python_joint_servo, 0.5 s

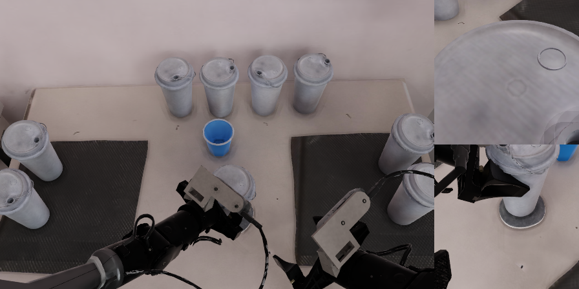R joints 40 48 -37 0 36 -2, 197 -132 204, 56 51 -65, 67 -74 0, 93. L joints -45 94 -45 -4 -12 2, 319 -17 112, 59 -56 -58, -69 -73 0, 74. Camera -2 -14 848, 52 2 -86, -1 -100 -3
right.servo_j([0.695, 0.845, -0.654, -0.002, 0.625, -0.041])
right.gripper.move(0.093)
left.servo_j([-0.779, 1.641, -0.790, -0.063, -0.204, 0.031])
left.gripper.move(0.074)

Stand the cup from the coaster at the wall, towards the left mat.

right.gripper.move(0.094)
left.servo_j([-0.587, 1.641, -0.871, 0.094, -0.123, -0.117])
left.gripper.move(0.070)
